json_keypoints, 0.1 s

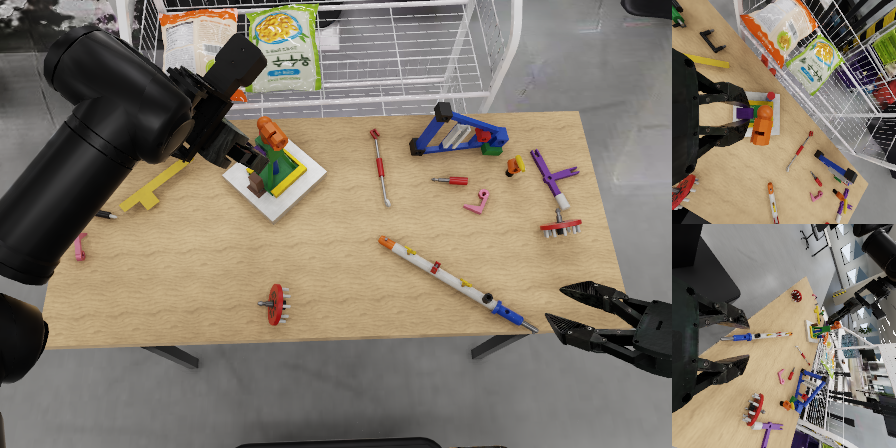R 326 -329 101, 48 68 -55, 75 -65 -13, 48. L 585 129 128, 31 -26 -92, -69 -72 -3, 21. Camera 157 10 846, 38 -2 -92, -3 -100 0
{"right": {"points": [267.5, -410.9, 167.0, 300.1, -307.5, 105.5, 351.2, -351.3, 96.4]}, "left": {"points": [547.9, 160.1, 238.3, 570.3, 114.5, 127.6, 598.9, 144.1, 128.9]}}

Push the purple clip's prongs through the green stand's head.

{"right": {"points": [280.1, -374.5, 156.5, 312.0, -270.7, 94.9, 365.7, -313.4, 89.2]}, "left": {"points": [547.5, 159.9, 238.2, 577.4, 121.9, 128.0, 591.3, 136.3, 128.6]}}
